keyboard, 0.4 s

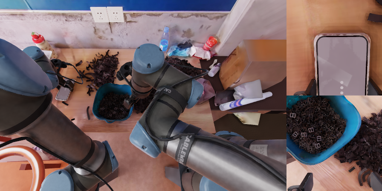R -22 562 259, -12 99 12, 71 0 71, 88. L -478 751 409, -3 100 1, 99 3 -13, 76. Camera 757, 0 90 44, 100 0 0

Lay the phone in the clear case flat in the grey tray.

L> r32 x41
